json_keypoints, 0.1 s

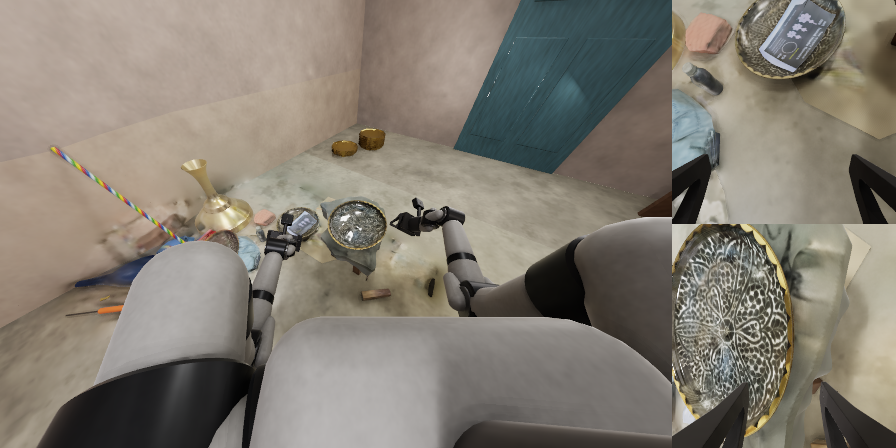R 623 -195 334, 57 47 -67, 1 -83 -56, 45. L 584 280 291, 72 13 -68, -4 -97 -23, 89. Base. Camera 64 60 923, 69 0 -72, 0 -100 0
{"right": {"points": [554.4, -250.7, 415.4, 622.7, -167.9, 352.8, 623.4, -221.6, 316.2]}, "left": {"points": [497.3, 264.2, 372.6, 581.4, 226.9, 278.3, 585.9, 332.8, 303.3]}, "base": [0.0, 0.0, 0.000]}

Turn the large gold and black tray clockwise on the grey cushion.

{"right": {"points": [563.2, -248.3, 394.9, 632.6, -169.2, 331.2, 632.8, -212.9, 300.0]}, "base": [-0.1, 0.0, 0.000]}
